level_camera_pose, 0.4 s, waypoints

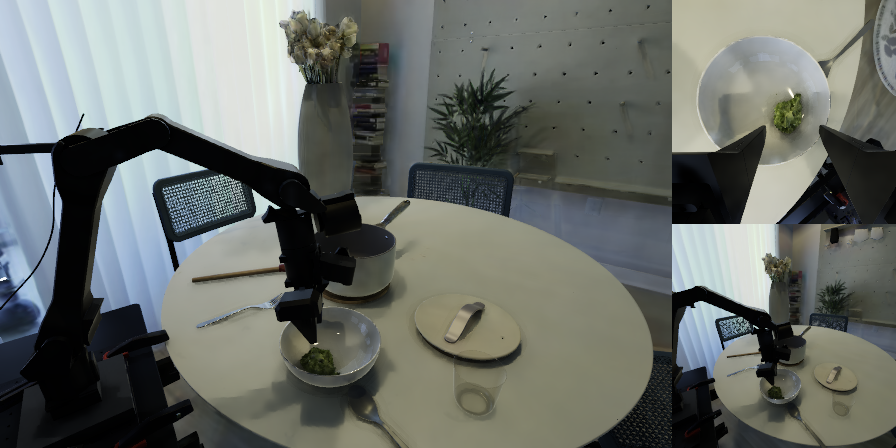R -41 393 492, 16 97 -18, -8 -17 -98, 61. Camera 488, -1 39 92, 100 1 0
R490598373516597482492483402061

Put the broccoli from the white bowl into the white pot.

R491614371517597483500483401063
